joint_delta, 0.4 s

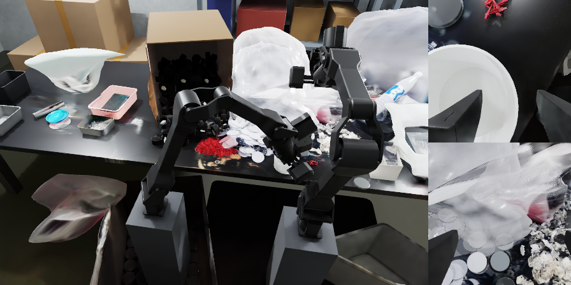R joints 1 70 74 -44 1 0, 354 -228 271, 75 -1 -66, 0 -100 2, 86. L joints -66 113 76 -25 -7 -5, 207 -188 37, 30 -37 -88, -85 -52 -7, 43. Camera -485 -30 714, 75 12 -65, 16 -99 0

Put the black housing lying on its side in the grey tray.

L499460535424499499499
